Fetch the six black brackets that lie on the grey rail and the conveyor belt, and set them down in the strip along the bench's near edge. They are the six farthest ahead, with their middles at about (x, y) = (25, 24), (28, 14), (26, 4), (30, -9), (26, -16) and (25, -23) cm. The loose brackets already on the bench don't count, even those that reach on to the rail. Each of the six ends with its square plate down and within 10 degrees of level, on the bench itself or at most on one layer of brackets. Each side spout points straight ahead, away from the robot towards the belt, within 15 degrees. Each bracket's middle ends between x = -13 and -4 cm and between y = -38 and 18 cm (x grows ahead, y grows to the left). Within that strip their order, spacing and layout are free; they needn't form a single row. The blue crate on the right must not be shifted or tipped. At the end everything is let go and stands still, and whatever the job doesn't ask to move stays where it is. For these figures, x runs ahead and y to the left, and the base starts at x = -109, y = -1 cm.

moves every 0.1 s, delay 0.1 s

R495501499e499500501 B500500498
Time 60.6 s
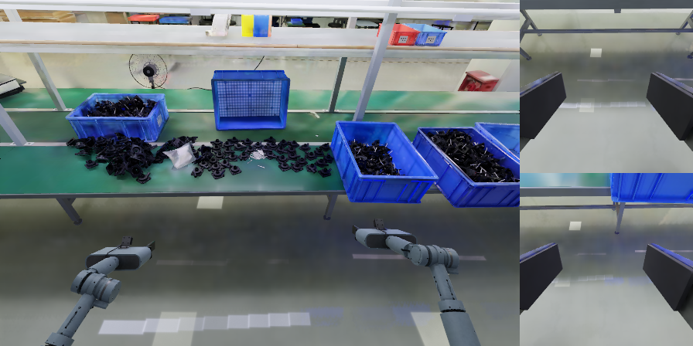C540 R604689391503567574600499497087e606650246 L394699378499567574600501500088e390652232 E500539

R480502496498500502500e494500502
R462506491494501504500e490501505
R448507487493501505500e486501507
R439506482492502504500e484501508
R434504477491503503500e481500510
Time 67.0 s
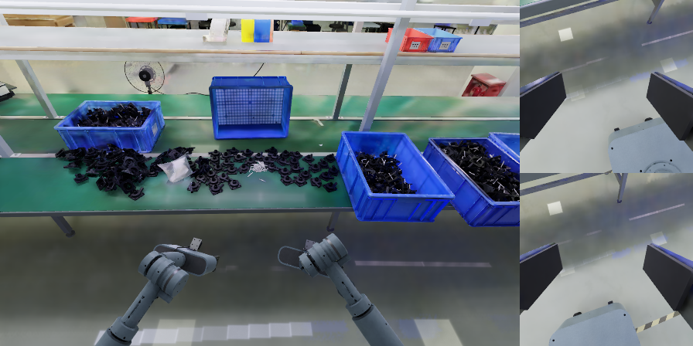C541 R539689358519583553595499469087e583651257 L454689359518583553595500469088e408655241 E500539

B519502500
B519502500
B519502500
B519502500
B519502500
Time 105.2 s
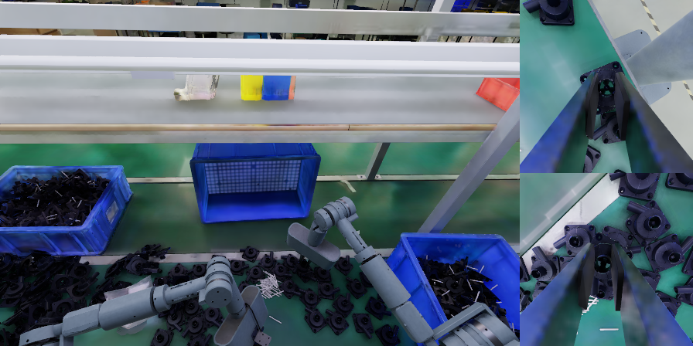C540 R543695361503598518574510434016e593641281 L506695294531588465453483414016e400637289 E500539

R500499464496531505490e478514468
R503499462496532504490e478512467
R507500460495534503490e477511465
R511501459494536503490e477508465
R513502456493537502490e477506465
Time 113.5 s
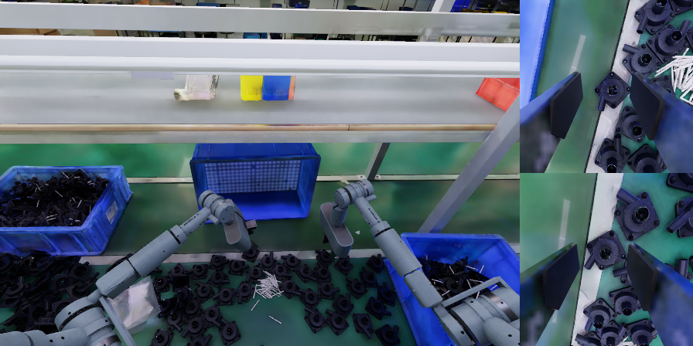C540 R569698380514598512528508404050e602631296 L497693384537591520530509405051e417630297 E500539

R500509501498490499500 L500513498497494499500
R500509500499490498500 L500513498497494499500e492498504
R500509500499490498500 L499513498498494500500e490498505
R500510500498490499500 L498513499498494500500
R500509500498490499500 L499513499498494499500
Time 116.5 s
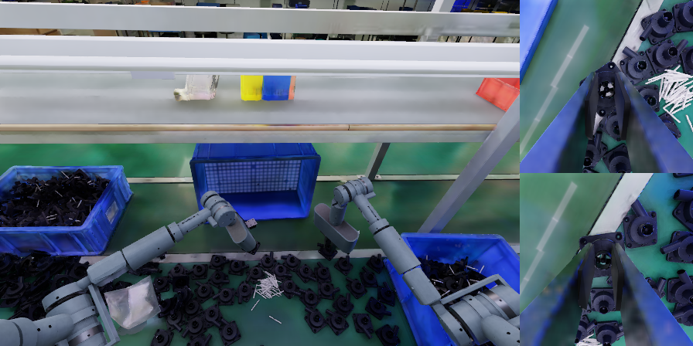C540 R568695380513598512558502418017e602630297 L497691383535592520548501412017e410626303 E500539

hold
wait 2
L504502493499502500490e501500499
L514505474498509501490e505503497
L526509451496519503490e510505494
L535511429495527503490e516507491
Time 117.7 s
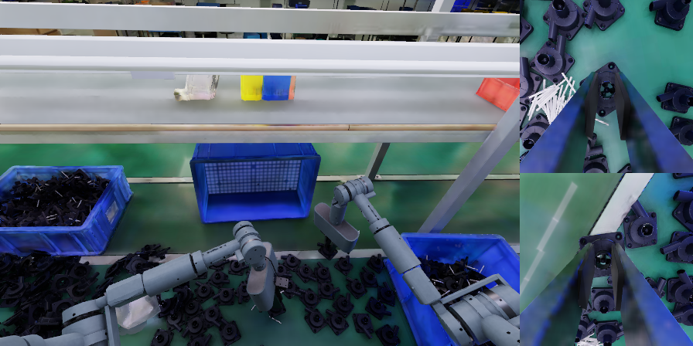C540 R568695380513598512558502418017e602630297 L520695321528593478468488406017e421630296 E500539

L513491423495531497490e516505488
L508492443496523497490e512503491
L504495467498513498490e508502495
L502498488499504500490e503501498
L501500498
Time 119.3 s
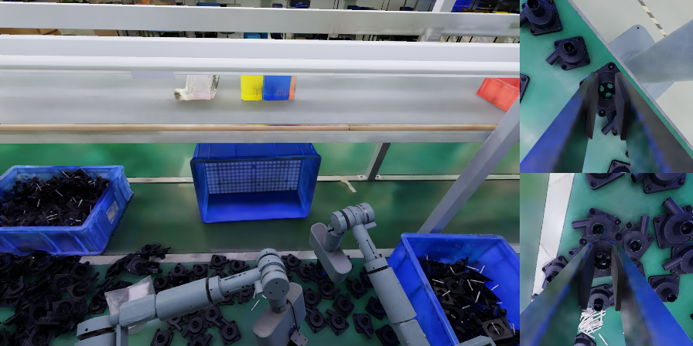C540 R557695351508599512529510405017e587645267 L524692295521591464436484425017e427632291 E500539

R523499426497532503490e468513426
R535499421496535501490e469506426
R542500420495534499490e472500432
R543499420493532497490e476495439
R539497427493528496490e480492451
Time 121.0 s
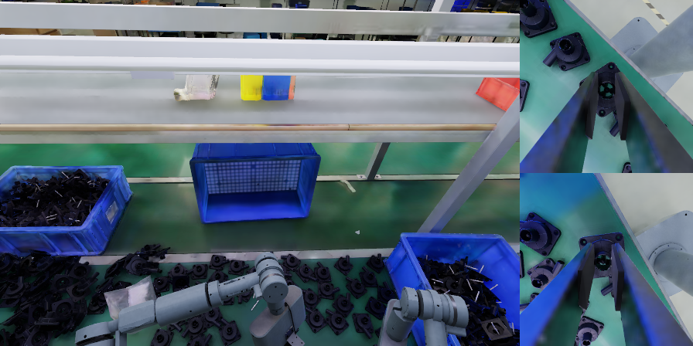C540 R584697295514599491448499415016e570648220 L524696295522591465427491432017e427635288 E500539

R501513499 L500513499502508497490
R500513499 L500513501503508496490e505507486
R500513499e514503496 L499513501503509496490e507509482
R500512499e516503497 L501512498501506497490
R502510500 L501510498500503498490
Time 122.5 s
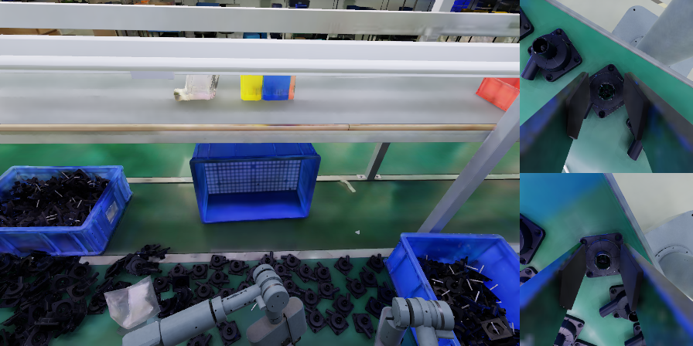C540 R584707294514598490449499414046e578649217 L524706294522591464416500446047e431639278 E500539

R500488501 L500488500
R500488501 L500489501
R501489501 L500489501e505501496
R500489500e507502504 L501488500e505501495
R500488500e508502505 L502487500
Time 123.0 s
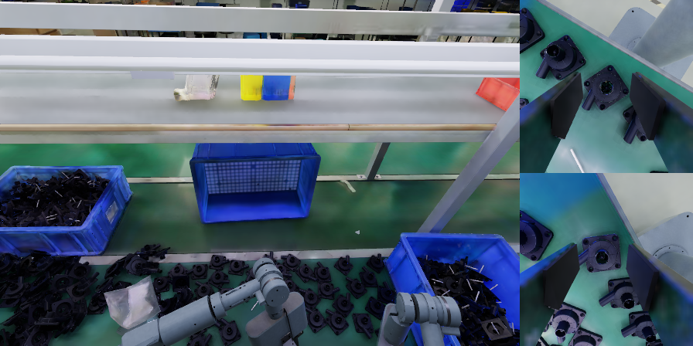C540 R584701294514598490449498414050e578650219 L524700295522591465416500446050e431639278 E500539

R501488501 L500489500
R501489501 L500489501
R500489501 L501488501
R500488501 L501488500
R500488501 L501488500
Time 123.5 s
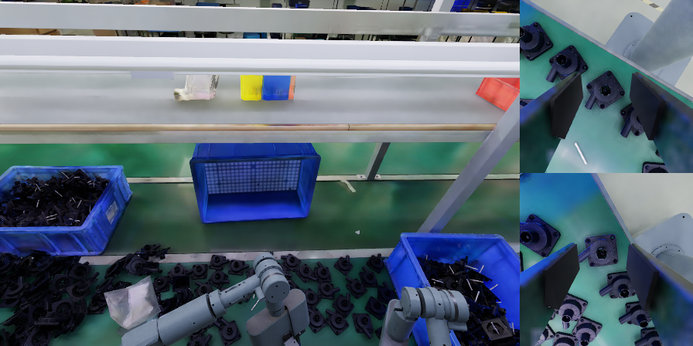C540 R584695294514598490449498414050e580650221 L524694294522591464416500446050e432639278 E500539

R500494501 L500494500
hold
hold
hold
hold
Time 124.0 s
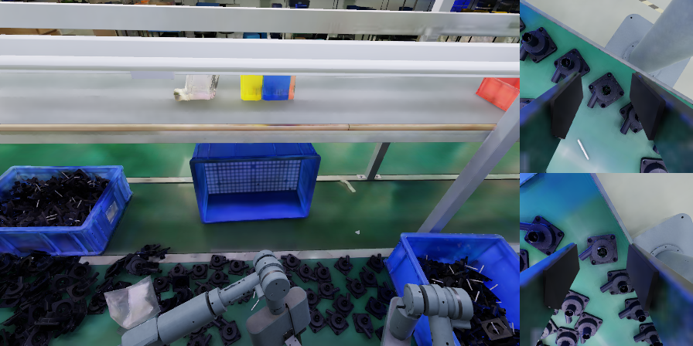C540 R584692294514598490449499414050e580650223 L524692294523591464416500446050e433639278 E500539

hold
hold
hold
hold
hold
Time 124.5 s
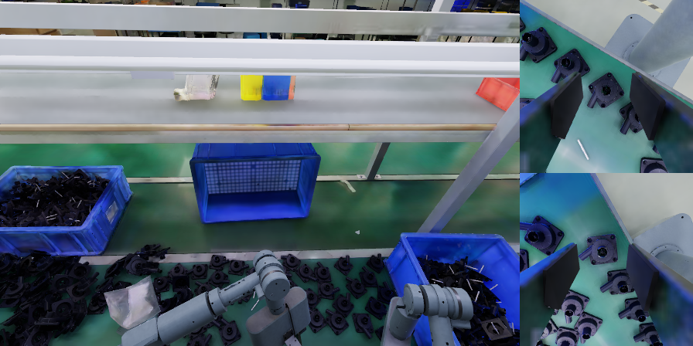C540 R584692294514598490449499414050e580650223 L524692294523591464416500446050e433639278 E500539

hold
hold
hold
hold
hold
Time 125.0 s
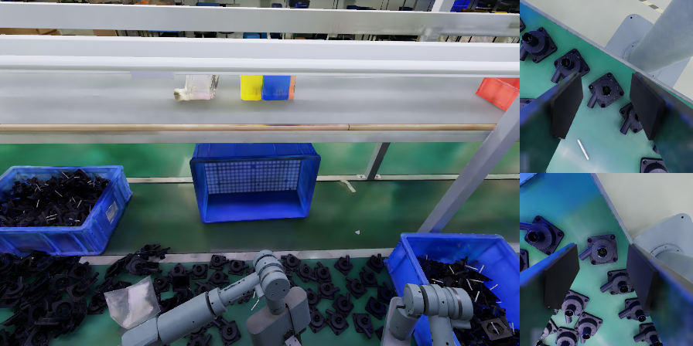C540 R584692294514598490449499414050e580650223 L524692294523591464416500446050e433639278 E500539

done
